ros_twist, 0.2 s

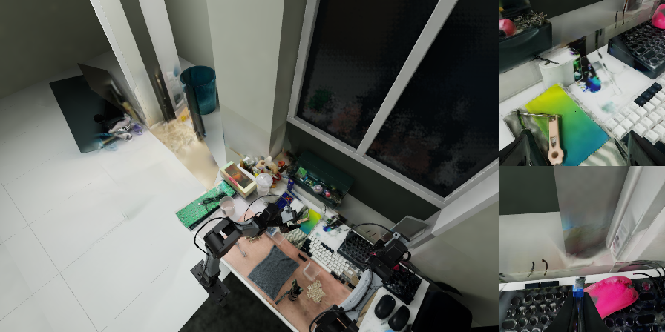R 633 -258 236, 82 -3 -58, -3 -100 2, 5. L 485 116 132, 78 -52 -35, -57 -82 -2, 64. Camera -39 -81 1301, 41 42 -81, 71 -70 0

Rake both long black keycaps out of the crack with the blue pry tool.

right_twist: {linear: {x: 0.016, y: 0.013, z: -0.073}, angular: {x: 0.00, y: 0.09, z: 0.01}}
right_gripper: {position: 0.000}
left_twist: {linear: {x: -0.006, y: -0.011, z: -0.035}, angular: {x: -0.01, y: 0.04, z: -0.01}}
left_gripper: {position: 0.063}
